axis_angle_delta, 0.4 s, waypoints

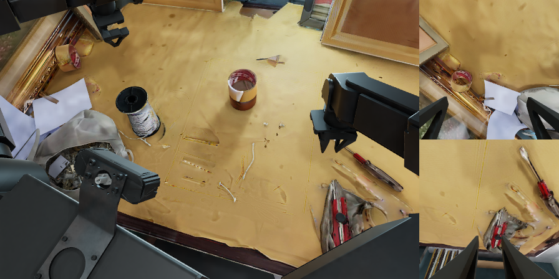R 537 -220 115, -25 -13 -96, 44 -90 1, 28. L 583 430 218, 3 37 -93, -53 -78 -33, 99. Base. Camera 169 -177 759, 37 31 -88, 47 -88 -11

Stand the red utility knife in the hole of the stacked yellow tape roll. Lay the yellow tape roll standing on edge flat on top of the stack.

right position: -5.4 -4.7 -3.3; rotation: -0.36 0.81 -0.47 9.3; gripper: 2.9
left position: -2.2 13.4 -5.4; rotation: 0.73 0.25 -0.64 15.9; gripper: 10.0
base: 0.0 0.0 0.0
